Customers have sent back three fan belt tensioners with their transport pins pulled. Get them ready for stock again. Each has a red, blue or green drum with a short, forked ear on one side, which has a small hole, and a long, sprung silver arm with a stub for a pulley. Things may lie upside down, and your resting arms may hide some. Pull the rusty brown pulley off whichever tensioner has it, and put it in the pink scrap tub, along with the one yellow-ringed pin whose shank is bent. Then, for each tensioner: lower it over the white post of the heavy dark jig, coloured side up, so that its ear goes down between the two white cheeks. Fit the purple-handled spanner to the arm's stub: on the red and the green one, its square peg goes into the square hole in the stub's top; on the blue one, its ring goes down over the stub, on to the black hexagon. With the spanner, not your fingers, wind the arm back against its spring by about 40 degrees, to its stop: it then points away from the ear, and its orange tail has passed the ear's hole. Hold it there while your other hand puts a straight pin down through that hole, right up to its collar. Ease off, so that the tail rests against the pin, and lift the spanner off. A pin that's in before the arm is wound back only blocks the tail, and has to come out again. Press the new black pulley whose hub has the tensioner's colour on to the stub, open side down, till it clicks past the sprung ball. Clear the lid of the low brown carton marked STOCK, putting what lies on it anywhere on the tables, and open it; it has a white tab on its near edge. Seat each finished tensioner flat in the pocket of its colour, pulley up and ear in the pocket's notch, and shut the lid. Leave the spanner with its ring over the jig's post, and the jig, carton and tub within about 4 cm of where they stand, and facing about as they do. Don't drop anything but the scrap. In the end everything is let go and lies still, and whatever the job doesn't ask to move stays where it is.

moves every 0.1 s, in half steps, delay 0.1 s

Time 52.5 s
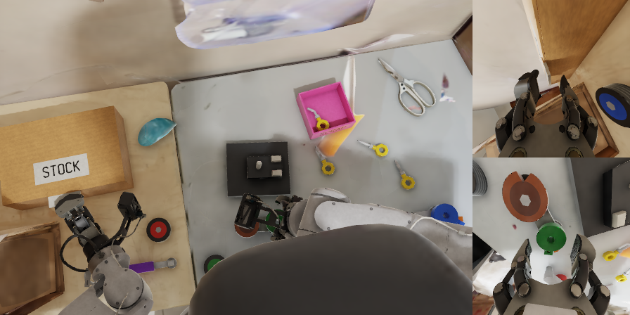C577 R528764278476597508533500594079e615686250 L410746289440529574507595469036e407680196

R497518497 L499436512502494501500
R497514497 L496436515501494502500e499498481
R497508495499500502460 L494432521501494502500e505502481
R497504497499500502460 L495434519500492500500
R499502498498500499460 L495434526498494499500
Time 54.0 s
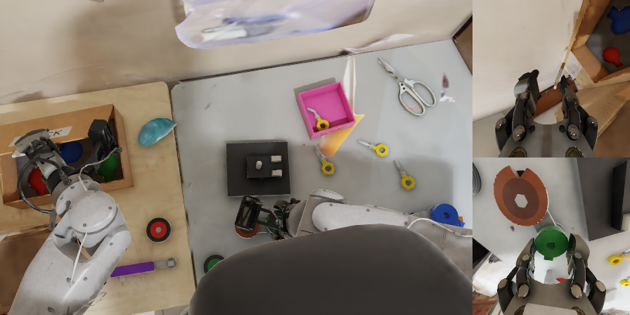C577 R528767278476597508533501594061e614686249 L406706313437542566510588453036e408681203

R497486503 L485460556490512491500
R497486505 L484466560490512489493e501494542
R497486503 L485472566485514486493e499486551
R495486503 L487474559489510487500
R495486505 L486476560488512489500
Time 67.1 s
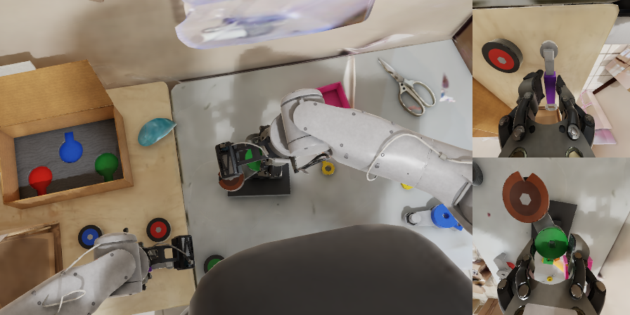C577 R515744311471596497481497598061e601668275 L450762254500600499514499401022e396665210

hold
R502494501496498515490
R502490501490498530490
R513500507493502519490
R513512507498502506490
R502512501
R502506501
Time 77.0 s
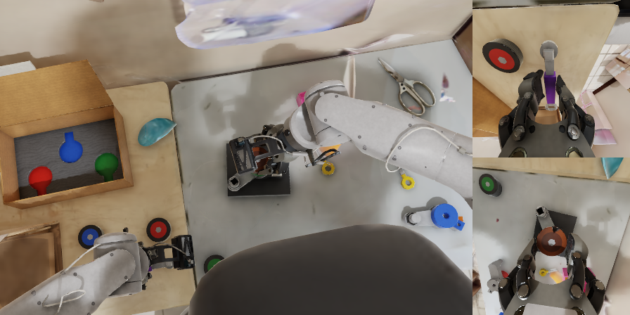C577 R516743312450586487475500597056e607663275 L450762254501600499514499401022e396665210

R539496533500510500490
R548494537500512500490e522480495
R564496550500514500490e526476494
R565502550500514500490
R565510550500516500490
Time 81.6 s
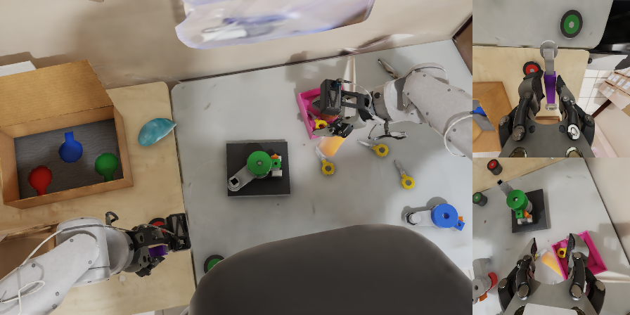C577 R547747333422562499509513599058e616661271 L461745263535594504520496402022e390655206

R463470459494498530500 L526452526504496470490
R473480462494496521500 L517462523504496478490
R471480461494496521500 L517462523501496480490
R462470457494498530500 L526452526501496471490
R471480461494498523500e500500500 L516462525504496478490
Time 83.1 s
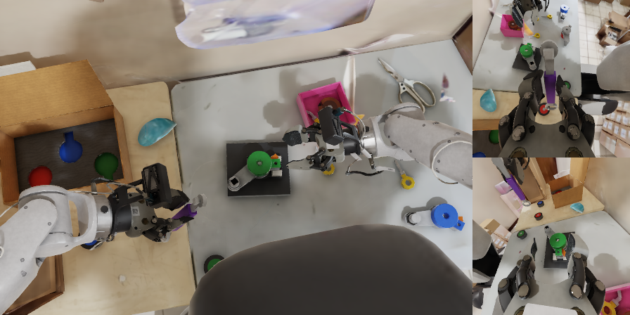C577 R527733311402517488493524597058e616664270 L480714281586550511522484404022e391655208

R482488481497498512500 L537486534500498477490
R486492484498498508500 L537494534499498479490
R487490488498500508500e491494510 L549494544499498473490
R487490488498500508500e490490514 L545496541500498475490
R487492486498496506500 L545498543500498475490e536534545
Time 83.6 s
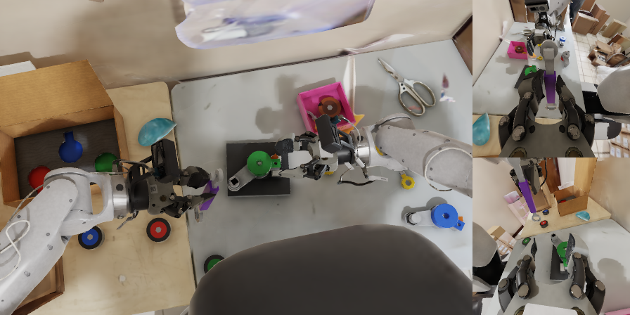C577 R523731306401508488490526596058e615665270 L491711291595529513520478404022e398666216

R487490488500498506500 L547498543499500473490e539532549
R488492489500498506500 L544500536499502479490
R492494490 L527500522499500487490
R493496494 L522498518499500489490
R493494494499500504500e491492510 L522500520499500487490e520506528
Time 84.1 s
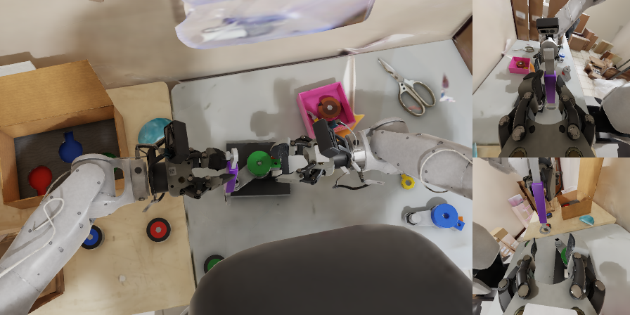C577 R520729304401503486487526596058e613665271 L500711299598512513516474405022e406673224

R495494497e491490512 L524498521501500488490e519500532
R493496494 L519502515502500492490
R494494498499500502500 L518500511500500494490
R497496497 L514498510500500494490
R497498497 L514498510500500494490e508492525
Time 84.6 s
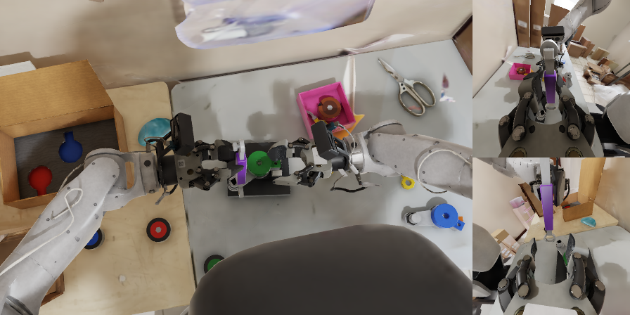C577 R519728303401501486486526596058e612664272 L505711303599504514514473405022e410674230

R497498497499500502500e489494510 L514498510500500494490e507488529
R499498498e489494512 L513500507499502496490
R498498499 L511500507
R498496501 L505498503
R498496501 L504498501
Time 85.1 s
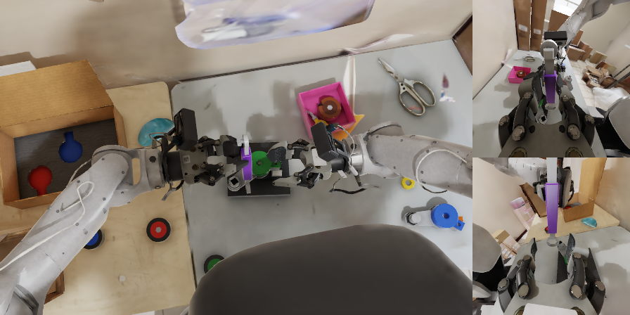C577 R519728302401500486486526595058e611663273 L507711305599500514513472405022e412674233

hold
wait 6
R482502497499500502500
R468502496497500503500
R470502494
R476502496
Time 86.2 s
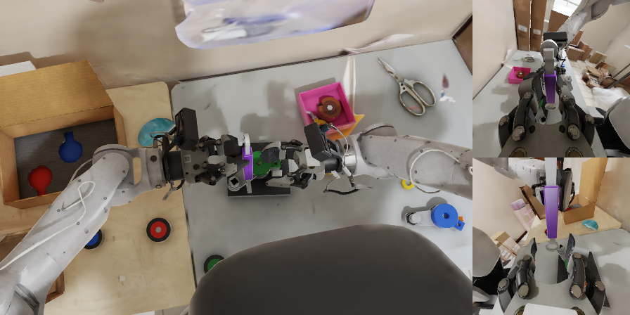C577 R515728301401499486486527595058e609664274 L507711305599500514513472405022e413674234

R480502499
R480500497
R488500497
R488500497
R486500496e487494509
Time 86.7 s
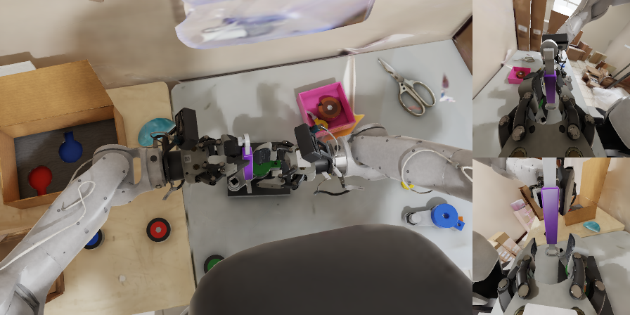C577 R511728301401499486486527595058e607664275 L507711305599500514513472405022e413674234

R485500496e485494511
R485498496
R488498497
R494500498500500500460
R500500500500500500460
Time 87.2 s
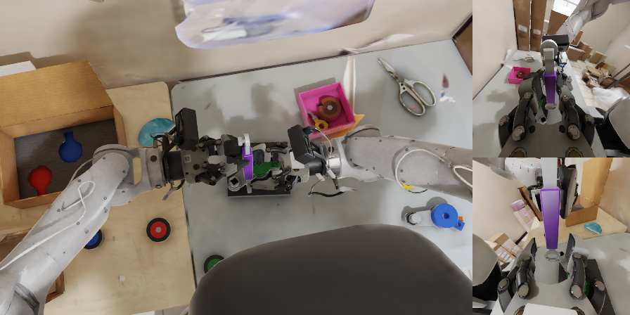C577 R508728301401499486486527595052e605664276 L507711305599500514513472405022e413674234

R500500500500500500460
R500500500500500500474
R500500500500500500479
R500500500500500500479
R500500500500500500479
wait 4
L500500500501500498531
L500500500501500498531
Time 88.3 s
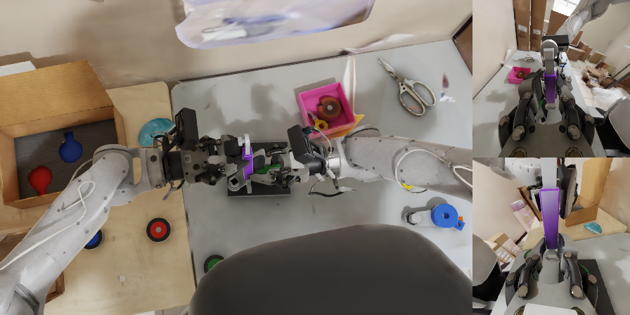C577 R508728301401499486486527595022e605664276 L507711305599500514513472405024e413674234

L501502498500500500525
L499502498500500500507
hold
hold
hold
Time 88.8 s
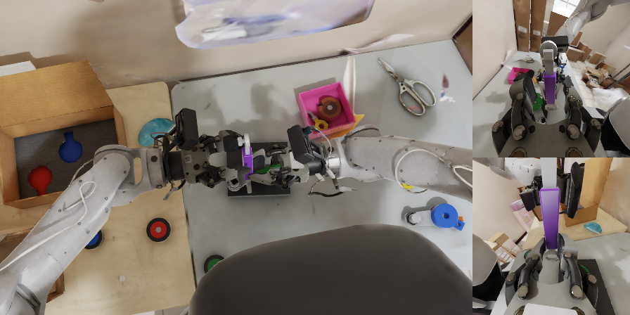C577 R508728301401499486486527595022e605664276 L507711305599499514513473405051e413674234

L486500498
L478500496
L476502498
L482500497e485478509
L484500498e486474513
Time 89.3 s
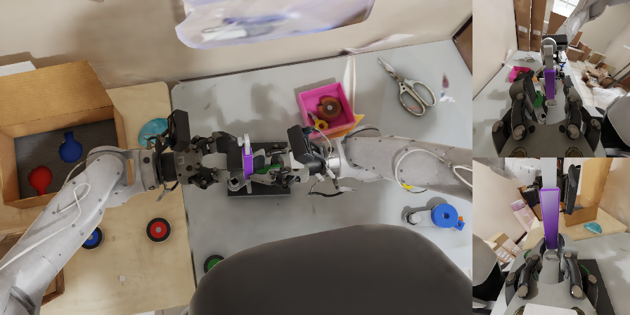C577 R508728301401499486486527595022e605664276 L504711305599498514513472405051e411673233

L486502498
L488500499
L486500498
L490500497
L496500499e493482511
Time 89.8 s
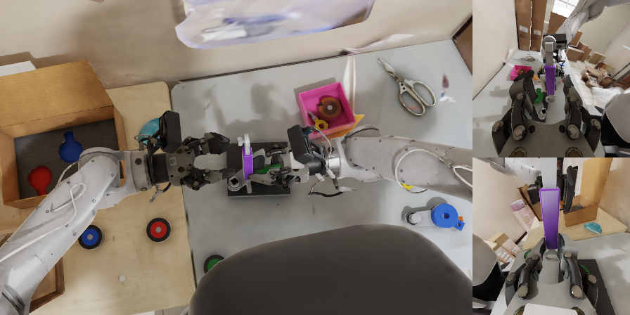C577 R508728301401499486486527595022e605664276 L500711304599499514513472405051e409670234

Le495484511
hold
hold
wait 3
R521506497501500496490 L484502498497500503500
R542514497503500490490 L468504496497500505500
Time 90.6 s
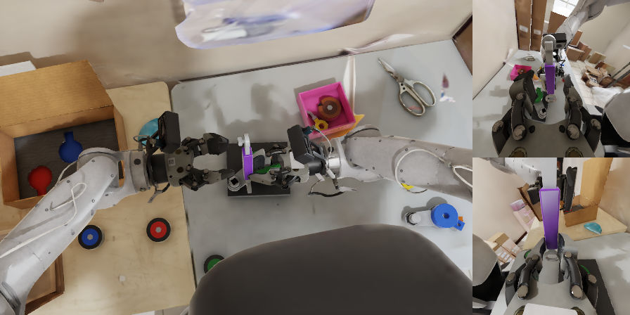C577 R508728300401499486486527595022e605663276 L499711304599499514513472405051e408667235

R537524493505500481490 L460506496496498507500
R518528488508502477490 L462506494494498507500
R506524483509502475490 L470506494491498510500e479464503
R508526484507500473490 L481510495488498513500e478460507
R508522484505500472490 L483510494488498515500
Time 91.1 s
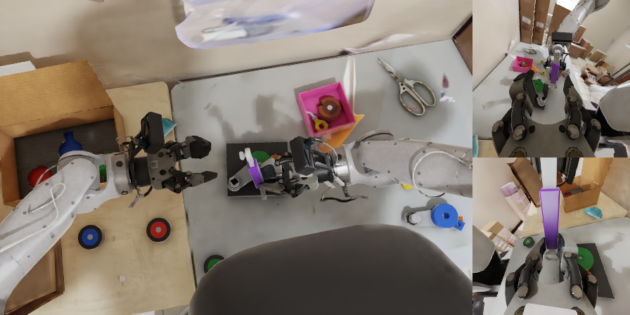C577 R514735297403518486491524597022e612658275 L491712303599507515517467407051e403662233

R508524484506502470490 L483510495488498513500
R508524484506500469490 L483508495488498513500
R508524484507500467490 L485508496490496516500
R506522483507502465490 L485508496490496516500
R505522481505500464490e511480499 L483508495488496513500
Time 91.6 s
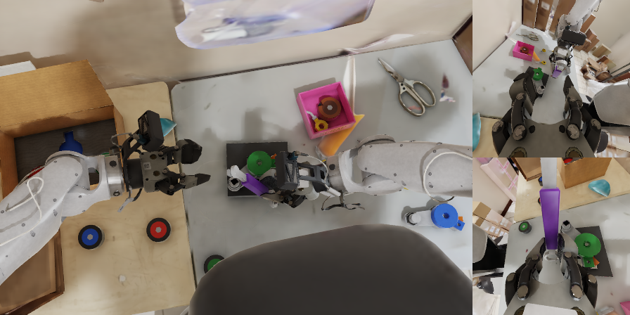C577 R516743292413547489498520598022e615651276 L487715302596522517525460412051e399655232

R505522481505500464490e504484501 L483508495488496513500
R504522485507502465490 L483510495490494516500e488468499
R505522481508500463490 L485508496490494516500e490468499
R504522478506498462490 L483508494488496513500
R502522478506498462490 L483508495490494514500
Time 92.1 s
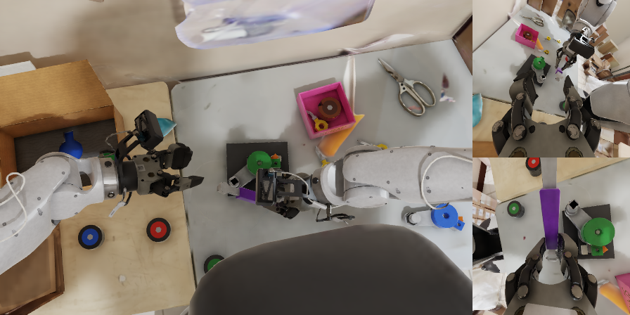C577 R519750288434575494506514599022e614646277 L482718301591537518535454418051e396649231

R502524478505498464490 L482510497490494516500
R500524475505496466490e458506520 L485506496488494513500
R502526478507496467490e454512519 L484506498490494514500
R500526475506496469490 L486508496493496513500
R501528473504494468490 L488506497493496511500
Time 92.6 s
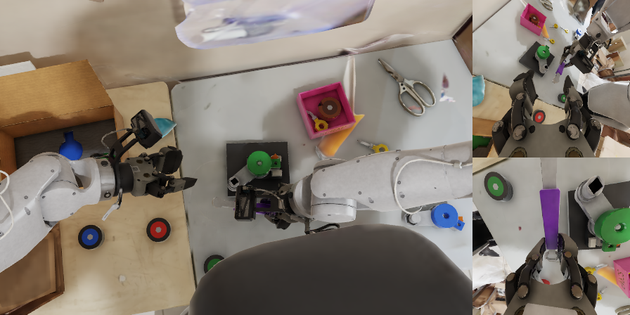C577 R521756284462593498509505599022e603646283 L478720300585550519545452425051e394644229

R500528475504494470490 L488506497494494509500
R504528478505496472490 L488504497494494509500
R506530479505494474490 L489506495494496509500
R506530477504494476490 L490506497494496509500
R504532485503496482490e461526500 L490506497494496509500
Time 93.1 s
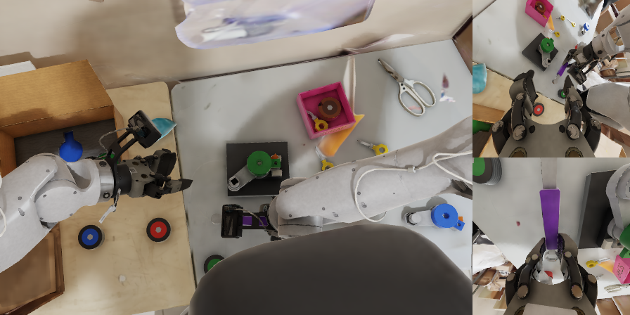C577 R522762278486599501505499600022e589649286 L475722299579558519553451430051e393642228

R502530486501496488490e474528495 L492502498496496507500
R502520494 L494502498
R499516498 L496502499497498503500
R501518502 L494504498
R502518501 L496502499499498504500
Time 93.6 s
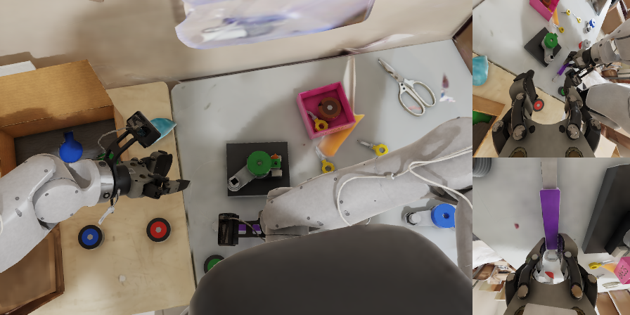C577 R522768276493600502503498600022e583653286 L473723298576562520557452433051e392641228

R502518499 L496502499
R502512501
R502506501501500498535 L494504498497498503500
R502502501501500498535 L490506497494496507500
R502502501500500500528 L490504497494496507500
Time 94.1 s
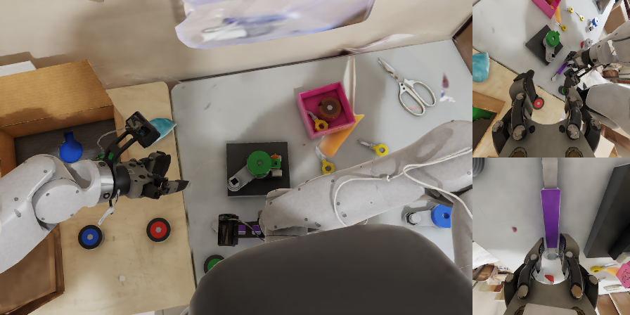C577 R522770276493600502503498600037e582655285 L472723298573565520560452435051e392641227

R504502501500500500509 L492504498497496505500
R504502501 L496502499
R504502501
hold
hold
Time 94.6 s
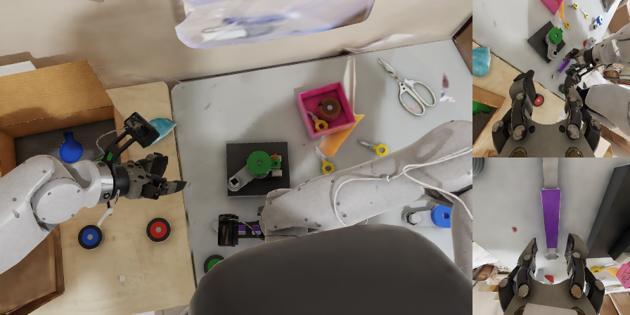C577 R522771276493600502503498600056e583655285 L471724298571568520562453438051e392640228

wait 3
R502472501 L517520490491494510500
R502444501 L537540479480486520500
R522454520501508504500 L554538469481490518500
R546480537504516509500 L548532473484492514500
R560494540504518509500 L539528477486490513500
R560496538502518509500e582496480 L537530477486490513500
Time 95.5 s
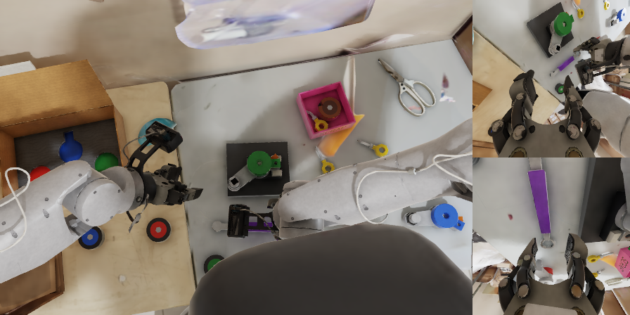C577 R529764280490599504509497600056e592650285 L478732294557580517576456453051e395642233

R560496540502518509500e583496474 L540534475486490515500
R557496536501518511500 L539532477488490515500
R557496534501518511500 L540530475488490515500
R562496539501518511500 L540532475485488517500
R560496540502516509500 L540530475488490515500e538534530
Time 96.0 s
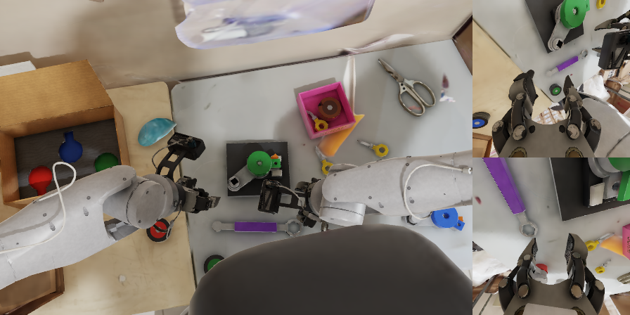C577 R543763289482598507524498597056e610648279 L486740289542590514588464468051e401647241

R561496543502518509500 L526516486482468504500e518542503
R561496545501518511500 L514504495477444492500
R561496543501518511500e554500458 L504500501478440490500
R537496526491556510500e544518458 L502502501473428491500
R512498509479594511500 L504500499468414489500
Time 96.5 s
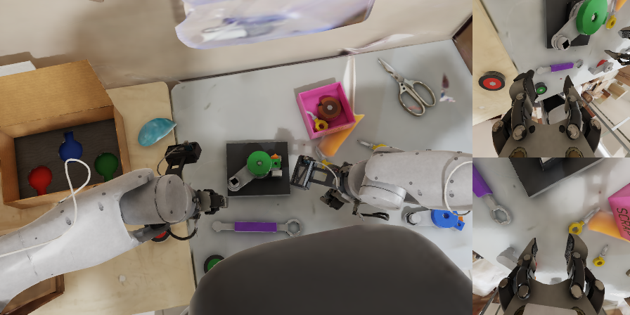C577 R558763298475596511543501590056e623647271 L489743286536593512592463513051e405656240

R499500498472604513500 L507500496464410487500
R497500497474604514500 L509500496465410485500
R500500500474602514500 L504500499464404487500
R499500498474602514500e520548456 L501502496460396487500
R500500500474604514500e517552451 L520522480464418503500
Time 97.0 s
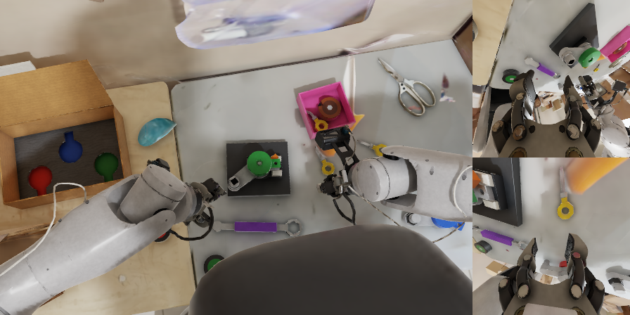C577 R558763297475596512596523515056e628655263 L490743287536592514551468580051e407669233

R498504493471604515500 L538542466470444519500
R500504494472602513500 L546542465480468522500e556520548
R501502496472602511500 L543532472488486515500e541502548
R501502496472604511500 L521524489494492517500
R497502495472606513500 L524524488494490515500
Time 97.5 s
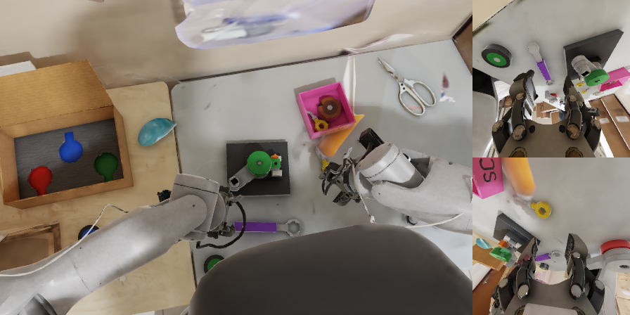C577 R557762297475596512562526426056e631666252 L497750281519598508521488597051e418677236

R493502494471608515500 L529524485495490513500
R496500493471606515500 L527524484495488511500e540504527
R520498509482564514500 L525522484495490511500e534498528
R544496528495526513500e516492477 L517518490497494512500
R562498541500516508500e520488478 L519514492497494510500
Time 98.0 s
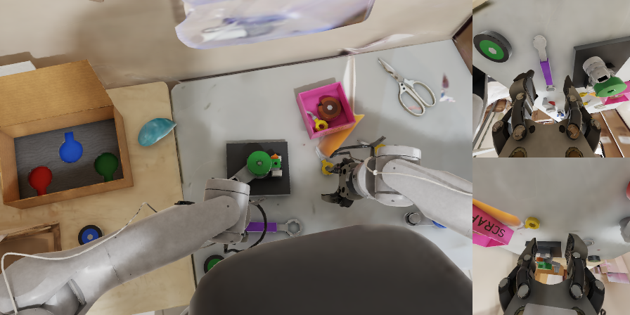C577 R558762299472595513487509401056e632670246 L503756278507600505512494599051e428679242

R561500537500516508500 L515514491496494507500
R561498537499518510500 L515514489497494505500e521488524
R563498537497516510500 L513512491498494506500e518482527
R562498539497516510500 L511508499500498506500
R562496541499516512500 L511510497498496506500
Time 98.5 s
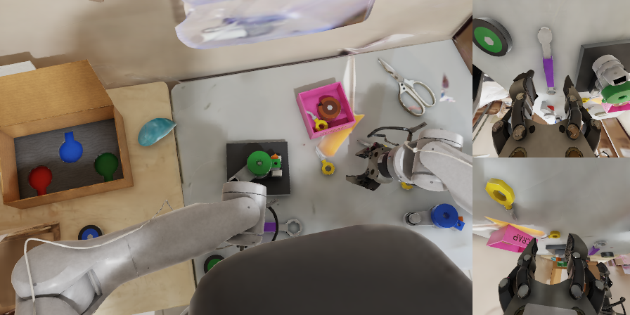C577 R573762308465593516473506404056e636666243 L507759276501600503507497600051e434678247

R558496538499516510500 L510510494498494506500
R537498524499510504500 L508506494e513482522
R526496519499506504500 L506506493499498504500e509476527
R523494523500508508500 L501504502
R525494523500508506500 L506504500
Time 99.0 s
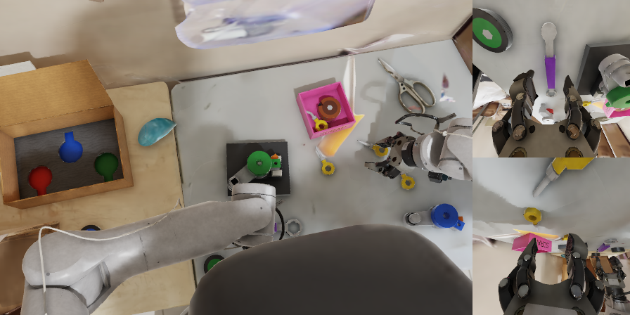C577 R583762315461590518463503407056e637665242 L508761275497600502503498600051e437676250

R520496518501506504500 L507504498499498502500
R516494517501504504500 L505504497e511482520
R513496514499504504500 L505504495e510476523
R511494513 L501502504501500504500
R505494514501504504500
